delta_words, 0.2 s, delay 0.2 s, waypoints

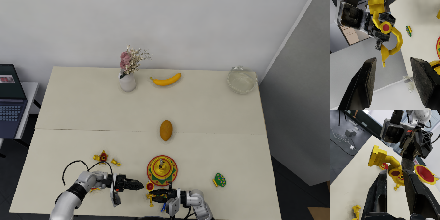R -66 943 114, -100 7 5, 0 -63 78, 16. L -110 928 150, 97 23 -10, -19 93 32, 42. Camera 1107, -1 89 46, 100 2 0

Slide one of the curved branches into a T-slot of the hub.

R right 33 up 11 away 16 tipaway 0 close 16 L left 16 down 1 away 6 tipnear 13 ccw 8 tipright 3 open 1
